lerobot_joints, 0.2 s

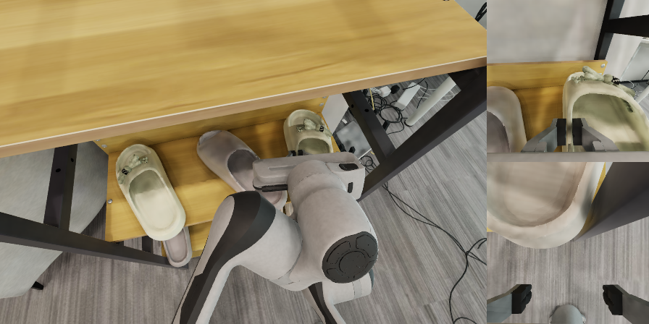R joints 0 -39 -1 -158 -1 119 44, 332 -253 317, 1 0 -100, 1 -100 0, 78. L joints 18 3 -65 -75 36 120 0, 510 -153 754, 79 -15 -59, -15 -99 5, 7. Camera 290 12 1216, 44 -9 -89, -22 -98 -1
{"right_j1.pos": 0.2, "right_j2.pos": -39.2, "right_j3.pos": -0.5, "right_j4.pos": -157.6, "right_j5.pos": -0.8, "right_j6.pos": 119.0, "right_j7.pos": 44.4, "right_grip.pos": 100, "left_j1.pos": 17.6, "left_j2.pos": 3.2, "left_j3.pos": -65.1, "left_j4.pos": -75.1, "left_j5.pos": 36.1, "left_j6.pos": 119.7, "left_j7.pos": 0.4, "left_grip.pos": 8}

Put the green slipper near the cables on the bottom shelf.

{"right_j1.pos": 0.2, "right_j2.pos": -39.2, "right_j3.pos": -0.5, "right_j4.pos": -157.6, "right_j5.pos": -0.8, "right_j6.pos": 119.0, "right_j7.pos": 44.4, "right_grip.pos": 100, "left_j1.pos": 17.6, "left_j2.pos": 2.9, "left_j3.pos": -65.1, "left_j4.pos": -75.1, "left_j5.pos": 35.9, "left_j6.pos": 119.8, "left_j7.pos": 0.5, "left_grip.pos": 0}
